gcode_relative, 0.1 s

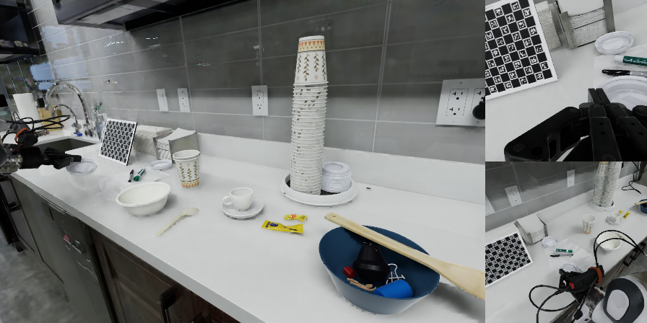R 474 457 111, 95 1 -30, -8 -95 -29, 2. Camera 146 -567 361, 75 58 -33, 59 -80 -6

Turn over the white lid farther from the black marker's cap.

G91 G1 X0.0 Y0.0 Z0.0 A8.5 B0.3 C-2.5 S0.3
